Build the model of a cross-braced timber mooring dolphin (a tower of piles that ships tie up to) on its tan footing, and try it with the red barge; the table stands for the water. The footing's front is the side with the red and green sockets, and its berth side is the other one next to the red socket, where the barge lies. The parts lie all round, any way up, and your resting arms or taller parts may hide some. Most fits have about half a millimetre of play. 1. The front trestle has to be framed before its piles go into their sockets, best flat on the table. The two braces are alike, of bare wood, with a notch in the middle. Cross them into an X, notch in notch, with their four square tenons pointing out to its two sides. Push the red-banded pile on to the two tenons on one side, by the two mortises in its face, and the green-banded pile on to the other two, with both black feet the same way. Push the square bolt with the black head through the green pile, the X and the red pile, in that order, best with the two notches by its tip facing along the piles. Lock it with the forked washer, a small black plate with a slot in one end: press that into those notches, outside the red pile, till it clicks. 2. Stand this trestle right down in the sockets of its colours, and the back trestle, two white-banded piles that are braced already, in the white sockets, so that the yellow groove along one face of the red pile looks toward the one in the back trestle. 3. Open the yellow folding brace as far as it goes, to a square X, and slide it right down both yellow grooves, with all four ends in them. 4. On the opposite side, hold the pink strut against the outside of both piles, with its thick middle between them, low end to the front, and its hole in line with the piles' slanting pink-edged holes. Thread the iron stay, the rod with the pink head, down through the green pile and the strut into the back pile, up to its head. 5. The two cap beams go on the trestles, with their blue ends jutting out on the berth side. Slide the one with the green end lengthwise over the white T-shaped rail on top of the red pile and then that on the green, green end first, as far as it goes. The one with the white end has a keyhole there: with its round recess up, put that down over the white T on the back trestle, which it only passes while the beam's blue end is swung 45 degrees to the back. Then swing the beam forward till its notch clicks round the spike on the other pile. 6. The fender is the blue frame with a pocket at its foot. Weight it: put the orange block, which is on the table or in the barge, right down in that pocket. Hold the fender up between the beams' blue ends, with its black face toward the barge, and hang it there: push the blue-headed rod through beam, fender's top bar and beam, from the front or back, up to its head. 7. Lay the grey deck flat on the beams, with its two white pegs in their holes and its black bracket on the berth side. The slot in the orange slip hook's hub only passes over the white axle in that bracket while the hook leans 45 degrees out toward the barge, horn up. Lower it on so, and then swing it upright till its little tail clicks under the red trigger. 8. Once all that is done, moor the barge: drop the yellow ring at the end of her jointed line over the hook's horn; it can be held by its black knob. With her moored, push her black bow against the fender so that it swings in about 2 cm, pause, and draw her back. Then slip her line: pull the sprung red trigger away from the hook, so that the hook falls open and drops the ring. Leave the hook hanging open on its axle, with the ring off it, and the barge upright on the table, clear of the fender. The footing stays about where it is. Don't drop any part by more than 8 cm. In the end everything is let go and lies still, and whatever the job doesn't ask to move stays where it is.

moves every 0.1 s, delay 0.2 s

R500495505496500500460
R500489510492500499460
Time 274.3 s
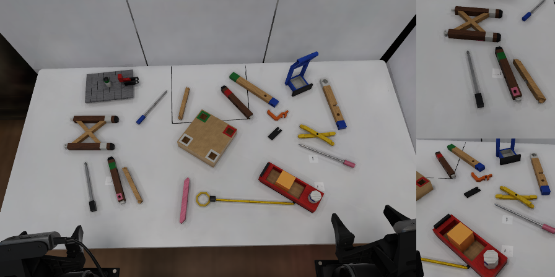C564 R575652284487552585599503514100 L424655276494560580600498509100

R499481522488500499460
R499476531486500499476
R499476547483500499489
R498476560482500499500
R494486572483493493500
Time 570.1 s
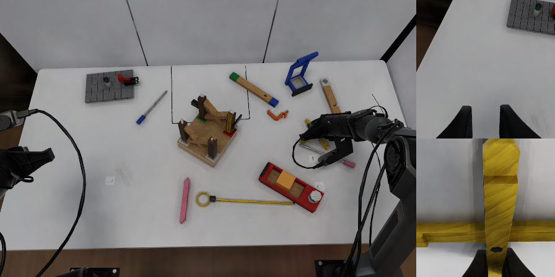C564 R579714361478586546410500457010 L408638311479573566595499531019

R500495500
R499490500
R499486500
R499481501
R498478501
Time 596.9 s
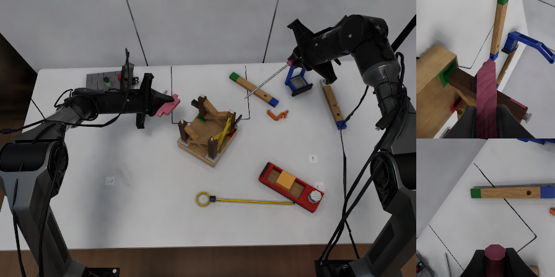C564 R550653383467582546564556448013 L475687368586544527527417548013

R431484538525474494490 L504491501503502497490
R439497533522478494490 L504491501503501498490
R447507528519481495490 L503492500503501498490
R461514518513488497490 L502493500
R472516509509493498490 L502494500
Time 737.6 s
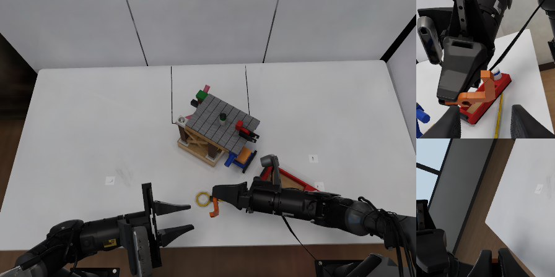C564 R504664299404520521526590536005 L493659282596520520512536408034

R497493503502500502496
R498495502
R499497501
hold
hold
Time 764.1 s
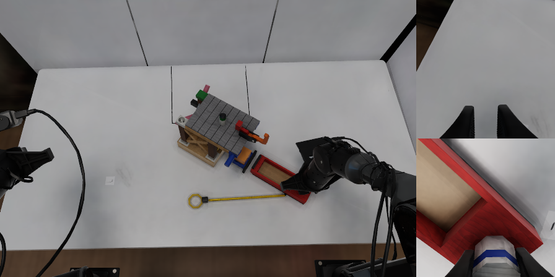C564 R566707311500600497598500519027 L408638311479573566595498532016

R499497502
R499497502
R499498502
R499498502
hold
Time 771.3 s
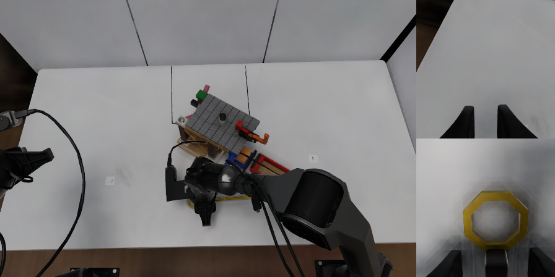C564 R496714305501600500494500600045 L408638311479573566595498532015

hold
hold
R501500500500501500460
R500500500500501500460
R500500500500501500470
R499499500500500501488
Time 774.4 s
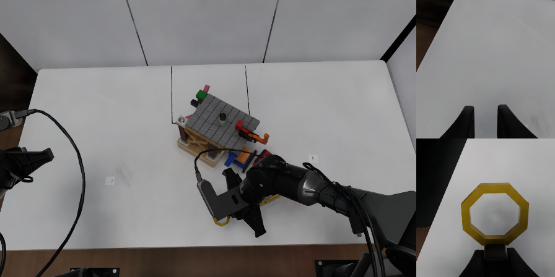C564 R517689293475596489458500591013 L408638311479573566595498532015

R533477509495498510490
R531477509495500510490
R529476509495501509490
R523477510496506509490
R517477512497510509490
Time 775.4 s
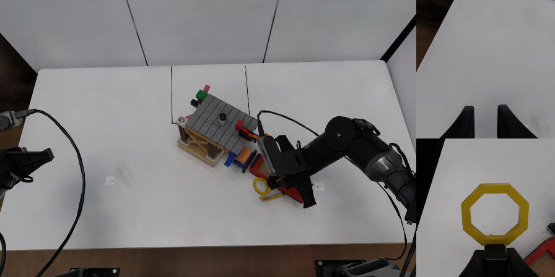C564 R537675306454588489478500597014 L408638311479573566595498532015

R500489509499519506490
R500491509499519505490
R500491509500519505490
R500491509500519504490
R500491509500519504490
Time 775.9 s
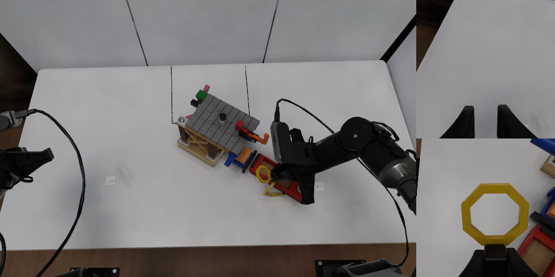C564 R538671309448585501502501600014 L408638311479573566595498532015

R500492509500519504490
R499492508500519505490
R500493508501519504490
R501493509501518503490
R501493509501518503490
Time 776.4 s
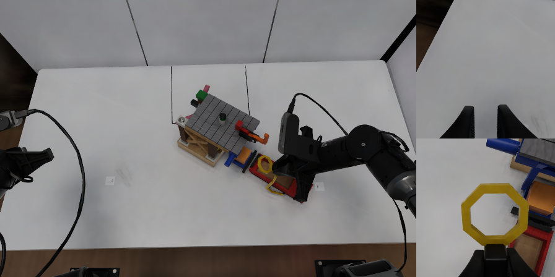C564 R539668313447584514527501596014 L408638311479573566595498532015

R501493508501518503490
R502494507501518503490
R503495507502518502490
R504495508502518502490
R504495508502518502490
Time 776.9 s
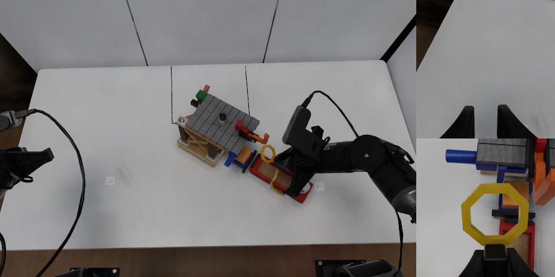C564 R540666316449582527549501587014 L408638311479573566595498532015

R505494508502518502490
R505494507502517502490
R505495506502515502490
R505495505502514501490
R503495503502509501490
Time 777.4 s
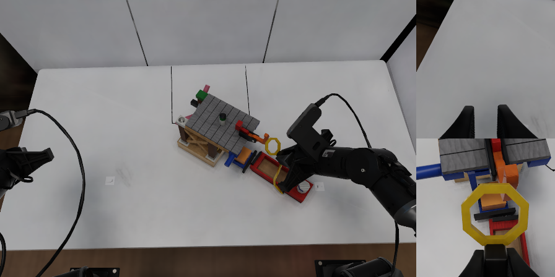C564 R543665319457581541570502571014 L408638311479573566595498532015

R501496502502505501490
R500497502
R499497502
R499497501
R499497501
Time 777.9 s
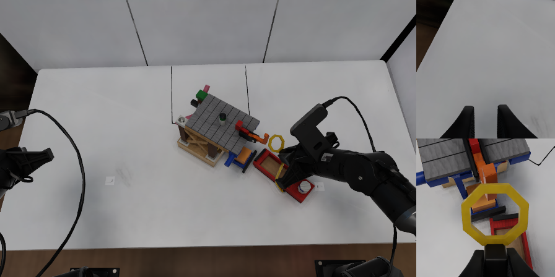C564 R544665320460581544576502565014 L408638311479573566595498532015

R499497501
R499498501
hold
hold
hold
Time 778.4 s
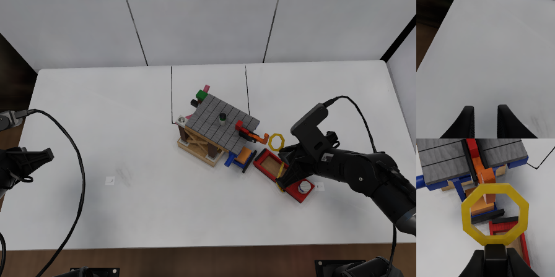C564 R544664320460579546576501565014 L408638311479573566595498532015

hold
R498500501500499500490
R496500504
R494500506500498500490
R494500506
R493499508500498500490
R493499509
R492499510500498500490
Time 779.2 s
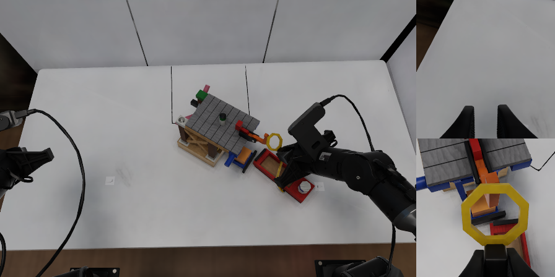C564 R542664321460580545575501566014 L408638311479573566595498532015

R493498508
R493498507500498501490
R493498508
R492499509499498501490
R494499508
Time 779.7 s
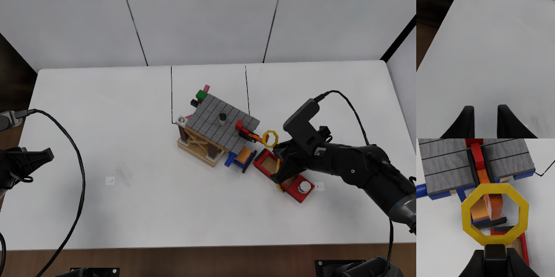C564 R540664323459580544573500568014 L408638311479573566595498532015

R495502506
R497505503
R498507503
R498507502
R499509501497500499490
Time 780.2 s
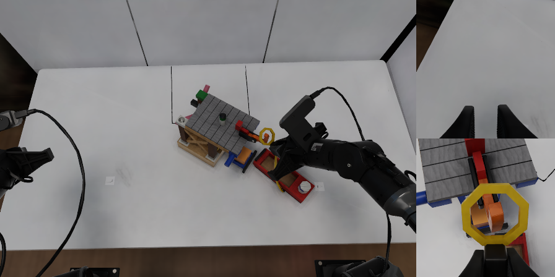C564 R539665325458580544572500569014 L408638311479573566595498532015

R500510500496500498490
R500508499495500497490
R500505499495500497490
R500503499495500496490
R500502499495500496490
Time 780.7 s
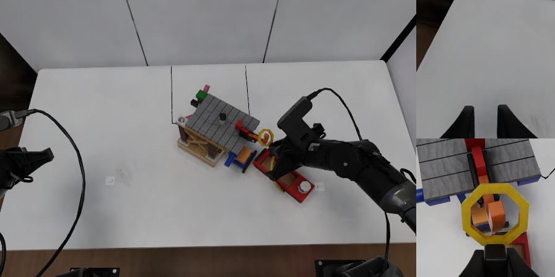C564 R539667325460582541572501569014 L408638311479573566595498532015

R501502499495500496490
R501502499494500496490
R501502499494500496490
R500502499494500496490
R501502499495500496490
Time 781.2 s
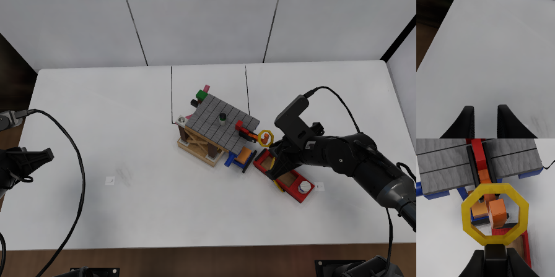C564 R539667324464585537572501569014 L408638311479573566595498532015

R501502499495500496490
R501502499495500496490
R501503499494500496490
R501503499494500496490
R501502499494500496490
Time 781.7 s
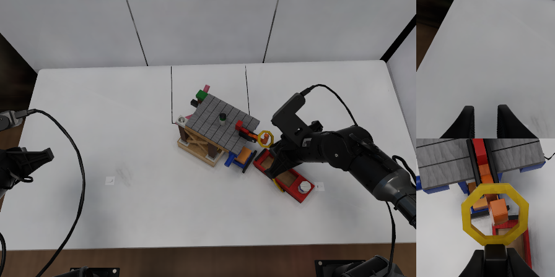C564 R539667324468589533572501569014 L408638311479573566595498532015

R501502499495500496490
R501502499495501496490
R501502499495501496490
R501502499494501495490
R501502499496500496490
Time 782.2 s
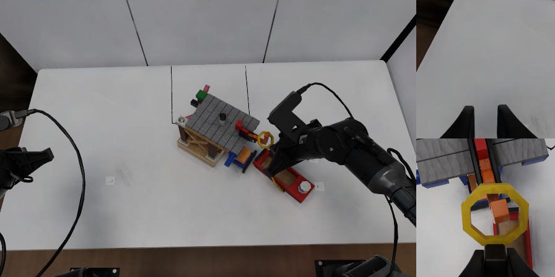C564 R539668324472592528572501569014 L408638311479573566595498532015

R502502499497500498490
R501501500
hold
R501501500498500499520
R501501500498500499520
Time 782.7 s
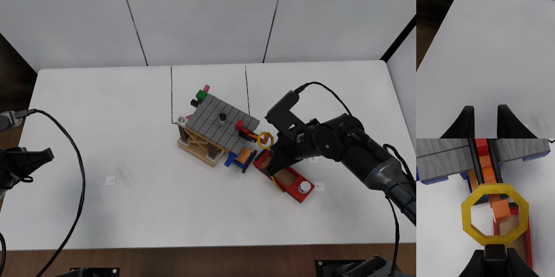C564 R539668323474593526572501569014 L408638311479573566595498532015

R500501500499500500515
hold
hold
hold
hold
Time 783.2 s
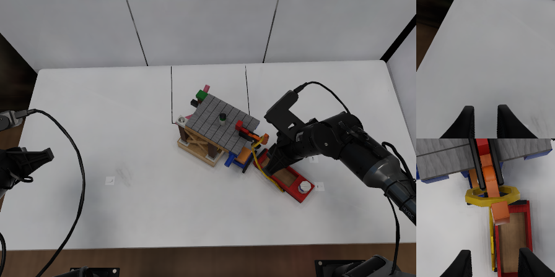C564 R539668323475593525572501569032 L408638311479573566595498532015

hold
hold
R503494498
R505487497501501500500
R506481495
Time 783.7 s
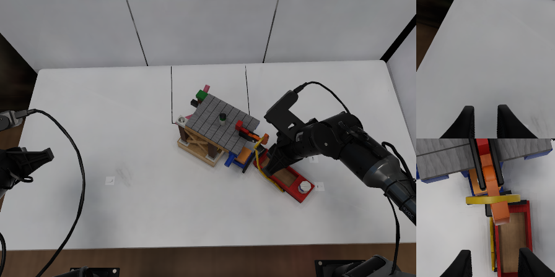C564 R540668323475594525572501569032 L408638311479573566595498532015

R506476494
R508471496502504502500
R510467498502507504500
R517467504501516507500
R522469509500523509500
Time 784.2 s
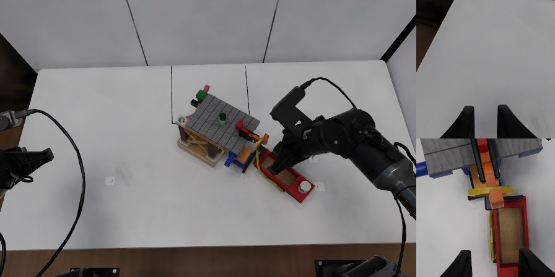C564 R542661322474593526573501568032 L408638311479573566595498532015

R528477511497531511500
R531484511495536513500
R534493509491540513500
R535499507489541514500
R535506505487542514500
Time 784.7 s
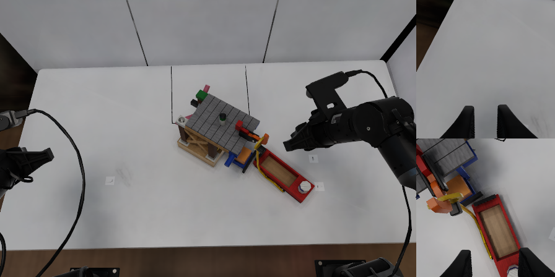C564 R555652327475591532594514531032 L408638311479573566595498532015

R534512503486542514500
R532518501485541514500
R531522497484541514500
R528528493482540515500
R526530490481540516500
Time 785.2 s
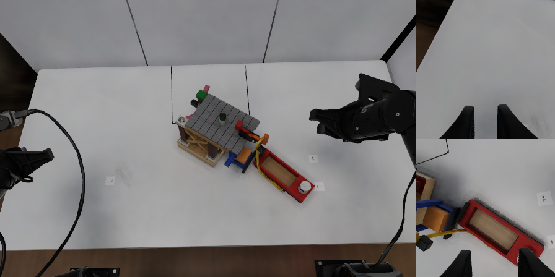C564 R570656330478593530590531470032 L408638311479573566595498532015

R521533487480539516500
R518534485480539516500
R512537481478538517500
R508539479477538518500
R499540475476535518500
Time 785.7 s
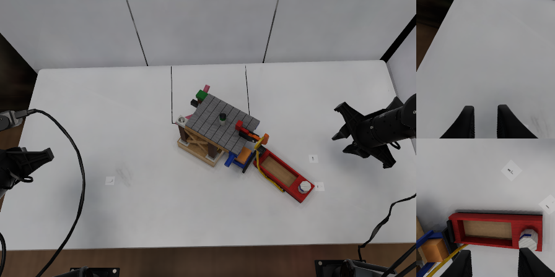C564 R581670325473594518552531420032 L408638311479573566595498532015

R492540473476533518500
R483538471476527518500
R477535471477523517500
R475533479484514512500
R475531487491507507500
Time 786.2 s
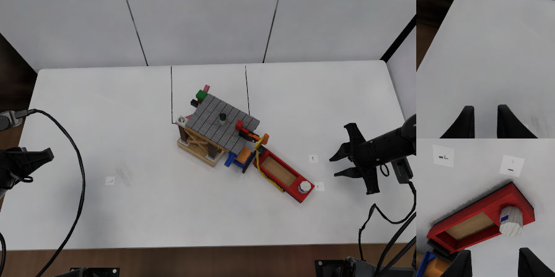C564 R578686315456590502509507401032 L408638311479573566595498532015

R483521494496503503500
R490510497
R495504497
R496502497
R496502496
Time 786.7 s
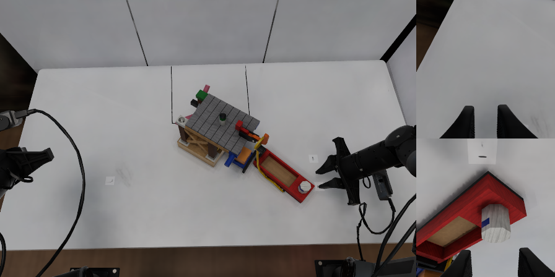C564 R573693312451587499503500400032 L408638311479573566595498532015

R496502496
R497502497
R498501498
hold
hold
hold
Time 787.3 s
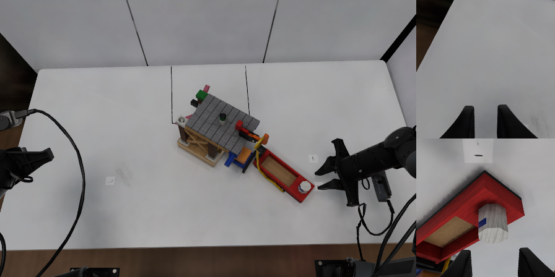C564 R572693311451587498502499400032 L408638311479573566595498532015

hold
R495509500500500500526
R490518499500500501526
R491517499500500501513
R491516500
R492515501
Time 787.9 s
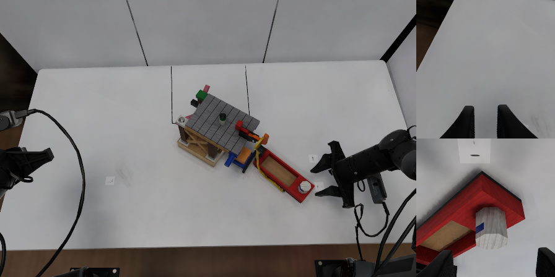C564 R570698310450586497502498400057 L408638311479573566595498532015

R492515501
R493513501
R496508501
R497506500
R497506500
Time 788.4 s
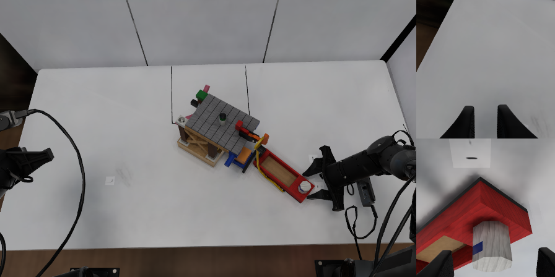C564 R567703310450586498502498400057 L408638311479573566595498532015

R496507500
R495508500
R495508500
R497506500
R499503500
